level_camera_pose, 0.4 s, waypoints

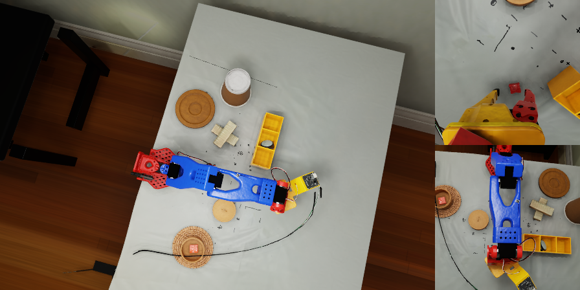R 157 760 -19, 21 98 -4, -37 12 92, 40. Camera 800, 0 99 14, 100 0 0
R539690245521598496463512592040

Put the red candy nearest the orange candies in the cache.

R542696248521598496460512591039
